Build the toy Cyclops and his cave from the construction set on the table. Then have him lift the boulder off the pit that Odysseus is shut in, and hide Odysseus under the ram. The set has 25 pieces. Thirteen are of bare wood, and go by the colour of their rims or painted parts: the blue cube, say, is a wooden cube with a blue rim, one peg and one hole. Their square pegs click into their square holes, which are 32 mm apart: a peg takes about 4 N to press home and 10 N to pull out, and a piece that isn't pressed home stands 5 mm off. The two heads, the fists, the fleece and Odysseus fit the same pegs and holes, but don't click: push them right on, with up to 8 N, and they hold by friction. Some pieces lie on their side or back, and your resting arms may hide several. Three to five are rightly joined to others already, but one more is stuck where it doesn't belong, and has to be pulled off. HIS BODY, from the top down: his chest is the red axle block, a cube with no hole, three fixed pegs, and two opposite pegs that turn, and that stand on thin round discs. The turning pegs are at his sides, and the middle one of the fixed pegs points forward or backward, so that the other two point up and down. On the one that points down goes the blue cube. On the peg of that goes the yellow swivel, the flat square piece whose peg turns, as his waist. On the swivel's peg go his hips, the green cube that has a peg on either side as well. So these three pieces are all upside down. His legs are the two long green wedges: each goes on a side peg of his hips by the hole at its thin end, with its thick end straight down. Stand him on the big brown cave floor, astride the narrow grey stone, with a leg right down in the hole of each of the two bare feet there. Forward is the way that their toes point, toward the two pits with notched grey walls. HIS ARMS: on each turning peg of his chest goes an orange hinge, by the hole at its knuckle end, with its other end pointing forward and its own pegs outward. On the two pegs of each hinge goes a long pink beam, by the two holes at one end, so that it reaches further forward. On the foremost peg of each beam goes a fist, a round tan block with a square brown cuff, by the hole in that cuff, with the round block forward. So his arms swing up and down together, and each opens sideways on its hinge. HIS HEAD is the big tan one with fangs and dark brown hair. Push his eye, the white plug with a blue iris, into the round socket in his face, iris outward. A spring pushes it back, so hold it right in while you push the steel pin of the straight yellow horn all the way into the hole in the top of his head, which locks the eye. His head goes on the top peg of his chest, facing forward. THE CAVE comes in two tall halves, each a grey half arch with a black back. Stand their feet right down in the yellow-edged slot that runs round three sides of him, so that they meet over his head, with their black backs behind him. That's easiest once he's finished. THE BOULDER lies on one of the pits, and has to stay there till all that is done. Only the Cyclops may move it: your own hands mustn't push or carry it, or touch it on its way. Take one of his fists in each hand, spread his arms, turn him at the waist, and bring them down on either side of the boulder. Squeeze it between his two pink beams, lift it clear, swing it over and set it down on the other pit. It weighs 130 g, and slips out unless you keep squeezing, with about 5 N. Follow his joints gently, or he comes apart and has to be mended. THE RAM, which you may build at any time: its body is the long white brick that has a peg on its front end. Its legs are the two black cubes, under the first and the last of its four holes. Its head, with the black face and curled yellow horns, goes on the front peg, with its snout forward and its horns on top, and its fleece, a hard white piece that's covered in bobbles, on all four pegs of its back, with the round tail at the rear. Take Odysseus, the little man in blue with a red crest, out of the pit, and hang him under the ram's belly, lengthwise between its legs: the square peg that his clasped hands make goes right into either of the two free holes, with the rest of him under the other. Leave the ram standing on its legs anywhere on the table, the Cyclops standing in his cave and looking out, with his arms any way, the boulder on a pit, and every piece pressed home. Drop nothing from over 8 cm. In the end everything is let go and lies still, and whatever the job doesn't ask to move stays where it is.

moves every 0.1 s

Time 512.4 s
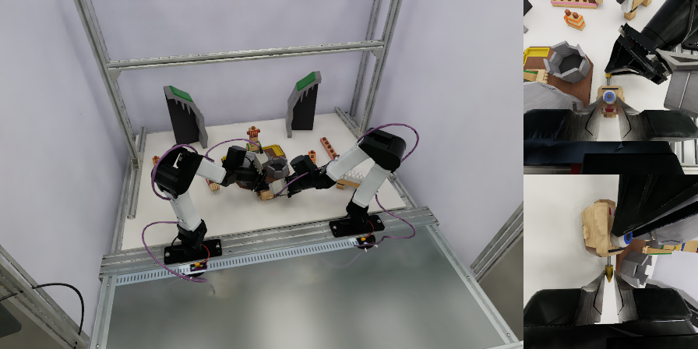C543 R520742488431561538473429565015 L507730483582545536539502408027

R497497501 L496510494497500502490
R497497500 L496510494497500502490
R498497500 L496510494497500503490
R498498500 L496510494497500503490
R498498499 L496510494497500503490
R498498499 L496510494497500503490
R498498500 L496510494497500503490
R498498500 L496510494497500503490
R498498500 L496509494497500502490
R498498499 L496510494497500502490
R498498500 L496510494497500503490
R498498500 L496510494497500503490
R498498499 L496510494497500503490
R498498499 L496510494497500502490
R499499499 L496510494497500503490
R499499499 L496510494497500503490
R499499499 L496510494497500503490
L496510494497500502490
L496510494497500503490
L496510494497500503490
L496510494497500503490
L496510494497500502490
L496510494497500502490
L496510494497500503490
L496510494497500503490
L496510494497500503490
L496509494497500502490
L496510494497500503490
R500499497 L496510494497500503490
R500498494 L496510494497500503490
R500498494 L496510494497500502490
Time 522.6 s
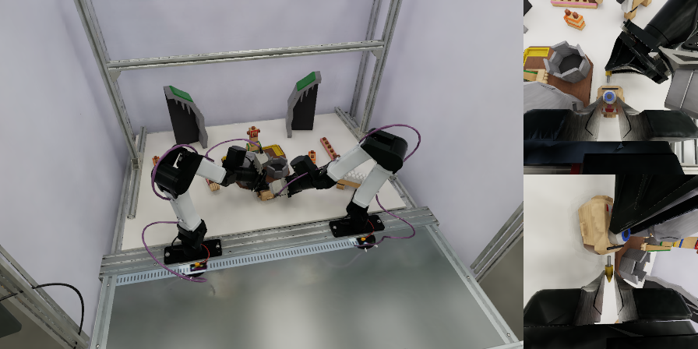C543 R521741488433561541475428565015 L507730483582545535539502408027

L496510494497500503490
L496510494497500503490
L496510494497500502490
L496510494497500502490
L496509494497500503490
L496509494497500503490
L496510494497500503490
L496510494497500502490
L496510494497500502490
R501500502501501499490 L496510494497500503490
R502500503502502499490 L496509494497500503490
R502500503 L496510494497500503490
R502500502 L496509494497500502490
L496510494497500502490
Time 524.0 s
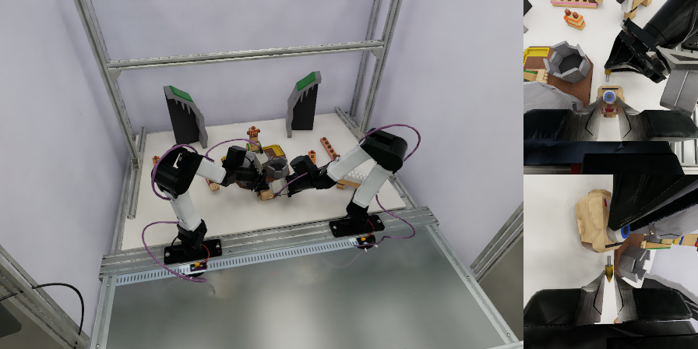C543 R521741489434561543475428564015 L507730483582545535539502408027

L496510494497500503490
L496509494497500503490
L496509494497500502490
L496510494497500502490
L496510494497500502490
L496510494497500503490
L496510494497500503490
L496510494497500503490
L496510494497500502490
